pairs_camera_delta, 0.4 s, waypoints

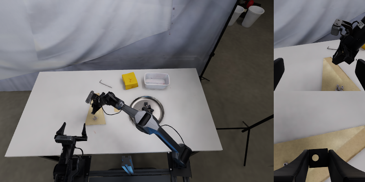R -296 96 1036, -59 25 77, 32 -80 50, 27. L -348 193 830, -1 -80 60, 99 9 13, 100. Camera 1026, 0 -53 -85

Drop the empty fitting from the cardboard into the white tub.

R: position x=+150 y=-48 z=+2 rotation rx=-2.7 ry=+13.3 rz=+11.5 grip=-27
